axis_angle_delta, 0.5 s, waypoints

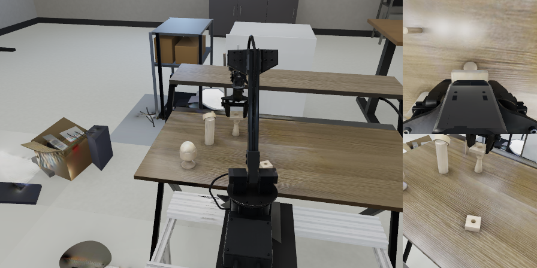R 379 60 81, 1 0 -100, 10 -100 1, 42. Camera -534 18 548, 84 15 -52, 17 -99 0

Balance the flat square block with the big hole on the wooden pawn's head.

position: -0.1 -0.1 -0.9; rotation: 0.85 0.22 -0.48 0.4; gripper: 3.0
